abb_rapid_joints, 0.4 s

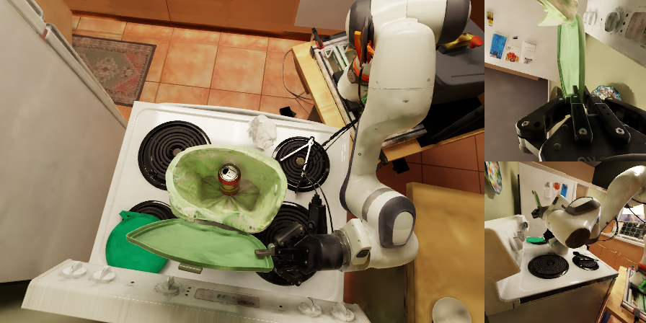R joints 26 30 39 -102 -125 84 100, 585 482 316, 95 -24 21, 30 87 -39, 11. Camera 624 474 961, -9 -29 -95, -95 31 0
MoveAbsJ [25.5,29.8,39.3,-102.0,-125.0,83.6,100.5], vmax, fine, tool0;
g_MoveTo 11.2;

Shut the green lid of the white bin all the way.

MoveAbsJ [23.6,26.2,40.6,-108.8,-123.9,75.2,124.6], vmax, fine, tool0;
g_MoveTo 0.4;
